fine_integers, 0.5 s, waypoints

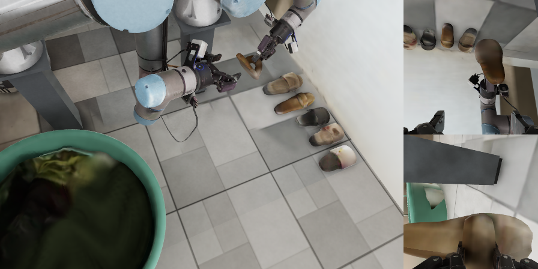R -95 -504 196, -30 79 -53, 12 -52 -84, 36. L -202 -304 361, 25 -92 -30, 97 26 0, 87. Camera -667 33 1003, 38 -23 -90, -38 -92 7
-9457,-50391,19566,-21198,-3116,2558,3639,-20213,-30382,36098,12043,15716,-8797,8703

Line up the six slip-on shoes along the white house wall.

-3148,-66231,13969,-29332,-851,539,27,-20306,-27356,37549,11966,16152,-8126,8760
